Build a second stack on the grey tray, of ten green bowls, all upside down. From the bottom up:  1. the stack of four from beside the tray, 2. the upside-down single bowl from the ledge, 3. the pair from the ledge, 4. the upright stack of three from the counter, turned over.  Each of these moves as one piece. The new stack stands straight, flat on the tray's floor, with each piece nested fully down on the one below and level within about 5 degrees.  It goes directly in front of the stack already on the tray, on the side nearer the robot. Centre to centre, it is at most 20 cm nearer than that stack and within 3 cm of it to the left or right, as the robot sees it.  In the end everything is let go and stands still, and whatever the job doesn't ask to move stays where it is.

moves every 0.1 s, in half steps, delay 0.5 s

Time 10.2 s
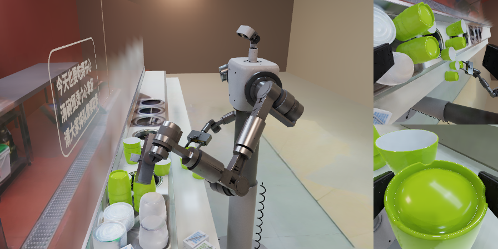C521 R508733741449539423417501556083e613663783 L459639509470552580520421558094e544638468

R500422516500496500490
R500398536
R484392502502492500490
R472400459502488500490
R464416420500488502490e475504511
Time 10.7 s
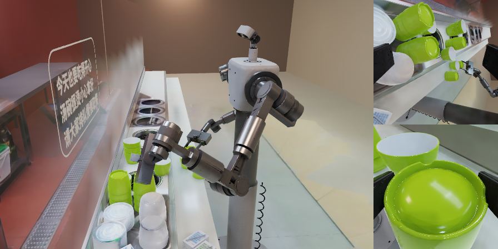C521 R508730740449539423417500555083e614661784 L459639509470552580520421558094e544638468

R463432398500490502490e469524493
R460442385500492502490
R462448383502492502490
R462450381502492502490
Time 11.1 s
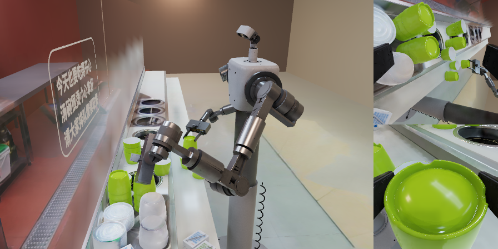C521 R506710742453539421414501552083e616654792 L459639509470552580520421558094e544638468

R462452381500492502490
R460452379500492502490
R461452377500492502490
R461454377502494504490e406558436
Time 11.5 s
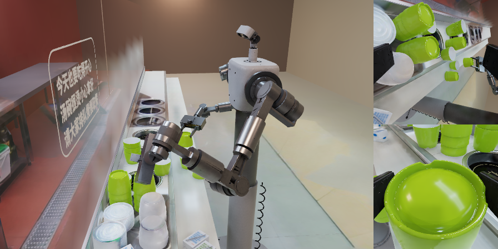C521 R498695720458539418411501546083e608657793 L459639509470552580520421558094e544638468

R461454377500494502490e402556421
R463454375500492502490
R463454375500492502490
R463454375500494502490
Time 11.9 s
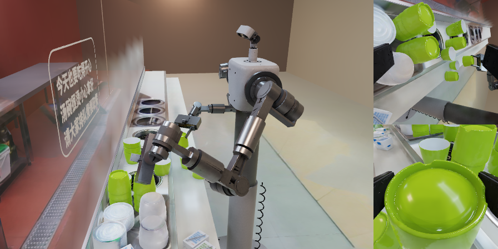C521 R490686695463539416409501541083e592666788 L459639509470552580520421558094e544638468

R463452375500494502490
R465454374500494502490
R465454374500494502490
R465456374498494502490
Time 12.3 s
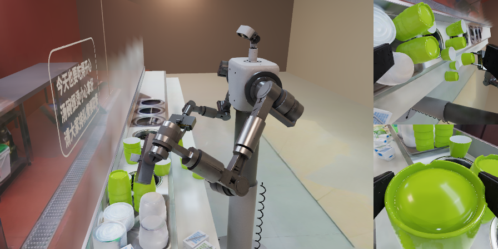C521 R482678669466539415407501537083e571676773 L459639509470552580520421558094e544638468

R467456374498494502490
R469458372
R469458370500496502490
R471464370
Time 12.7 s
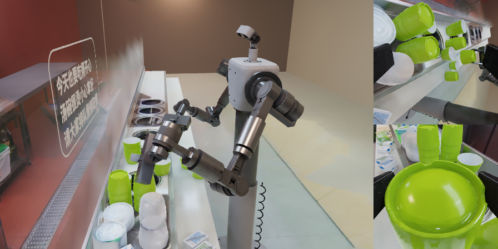C521 R475668643470539413406501533083e551680752 L459639509470552580520421558094e544638468

R471468370500496500490
R472472368
R470474368498496502490
R472482368498494502490
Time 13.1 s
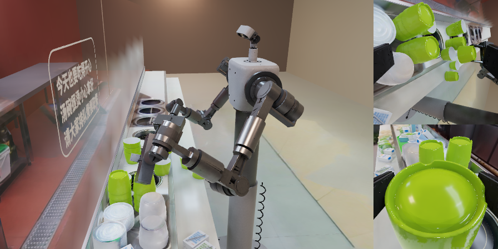C521 R468661617473539412405501530083e535677730 L459639509470552580520421558094e544638468

R470486368
R473490374500496500490
R476492381e459428429
R483494414e467444454
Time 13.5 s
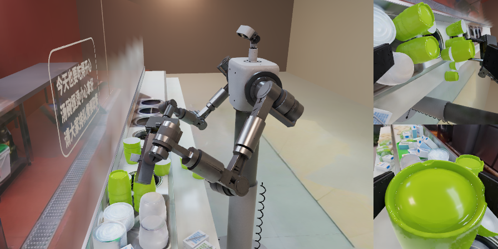C521 R461656590475539411404501528082e524668708 L459639509470552580520421558094e544638468

R486494442
R493498471
R499500492
hold
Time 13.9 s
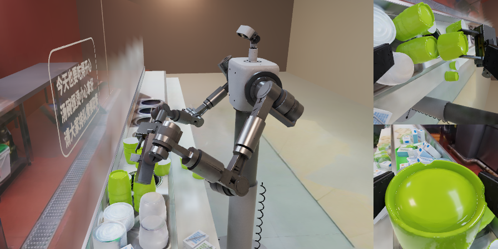C521 R454655563477539411403501525082e518657691 L459639509470552580520421558094e544638468

hold
hold
R502514502
R505530507
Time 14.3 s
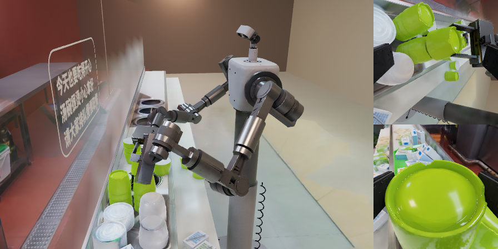C521 R452655553477539411403501525082e514649684 L459639509470552580520421558094e544638468

R504546504
R502560500
R500554500e503510510
R502544500e499508512
R498532502
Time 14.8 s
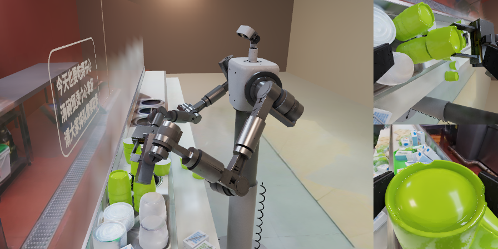C521 R452655553477539411403500525082e514650684 L459639509470552580520421558094e544638468

R500524500
R500512500500498500514
R500504500500498500512
R500500500500500500510
